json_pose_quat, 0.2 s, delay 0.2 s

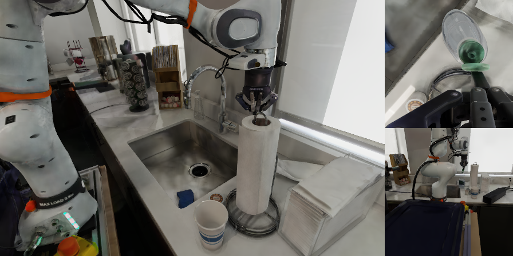R 609 -121 253, 0 0 -100, 76 -65 0, 1. Camera 195 -562 550, 35 80 -48, 90 -43 -8
{"arm": {"position": [0.609, -0.121, 0.253], "rotation": [0.000, 0.909, 0.416, -0.001], "gripper": 0.001}}

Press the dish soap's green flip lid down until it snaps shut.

{"arm": {"position": [0.616, -0.112, 0.246], "rotation": [0.002, 0.908, 0.418, -0.002], "gripper": 0.000}}
